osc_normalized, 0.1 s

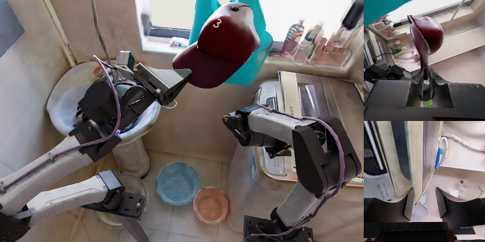R 239 -291 629, 37 -85 -37, 3 -39 92, 51. L 204 67 918, 76 -56 32, -36 5 93, 12. Camera -200 -7 1288, 58 12 -80, 19 -98 0

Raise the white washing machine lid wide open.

[0.002, -0.003, 0.002, -0.005, -0.001, 0.001, -0.16, 0.000, 0.000, 0.000, 0.000, 0.000, 0.000, 1.00]
